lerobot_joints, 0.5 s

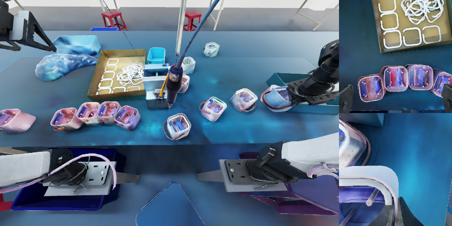R joints -34 88 61 -51 15 49, 230 -519 124, 2 -33 -94, -100 -10 1, 3. L joints 12 73 91 -78 5 12, 275 352 321, 49 1 -87, -1 -100 -2, 90. Camera -23 -1 457, 54 -2 -84, -2 -100 1
{"right_j1.pos": -34.2, "right_j2.pos": 88.3, "right_j3.pos": 61.4, "right_j4.pos": -50.9, "right_j5.pos": 15.2, "right_j6.pos": 48.5, "right_grip.pos": 3, "left_j1.pos": 12.0, "left_j2.pos": 73.3, "left_j3.pos": 91.0, "left_j4.pos": -78.4, "left_j5.pos": 5.5, "left_j6.pos": 11.6, "left_grip.pos": 100}

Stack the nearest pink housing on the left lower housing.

{"right_j1.pos": -36.2, "right_j2.pos": 101.8, "right_j3.pos": 80.5, "right_j4.pos": -55.5, "right_j5.pos": 14.2, "right_j6.pos": 44.5, "right_grip.pos": 0, "left_j1.pos": 12.0, "left_j2.pos": 73.3, "left_j3.pos": 91.0, "left_j4.pos": -78.4, "left_j5.pos": 5.5, "left_j6.pos": 11.6, "left_grip.pos": 100}
